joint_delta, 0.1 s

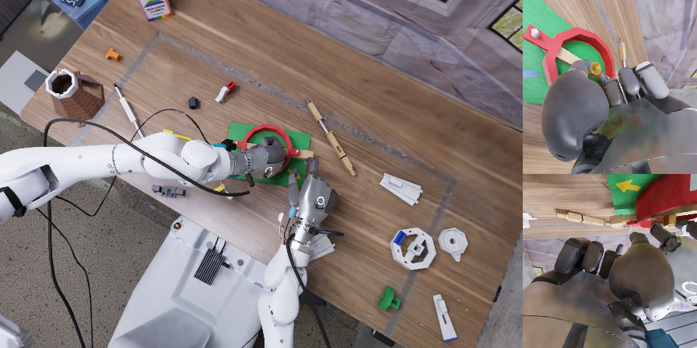R joints -68 -29 -24 -110 -41 -17 -16, 559 -122 103, 58 46 -67, -80 45 -39, 23, tips -35 -150 236, -34 -181 238, -13 -152 139, 9 -147 136, 26 -157 126. L joints 15 34 63 -102 98 -33 -25, 573 -12 68, 69 27 -67, 33 -94 -4, 22, tips -34 143 236, -34 174 236, -12 143 142, 9 141 144, 23 151 131. Camera 318 -134 956, 20 11 -97, 48 -88 0

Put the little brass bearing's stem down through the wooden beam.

R500500500500500500500499t500500500i500500500 L500500500500500500500514t498495502i499504501
